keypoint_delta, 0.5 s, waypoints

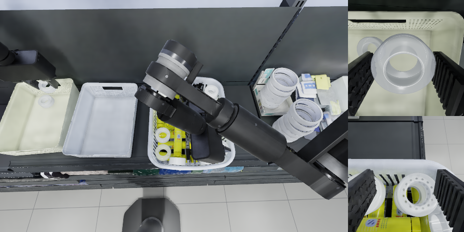R 148 442 146, 64 77 2, 3 1 -100, 52. L -415 442 334, -3 98 18, 100 1 10, 49. Camera 554, 1 89 45, 100 -2 0

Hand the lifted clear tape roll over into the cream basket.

R500513503501500473499500528 L498548498491499498514501500
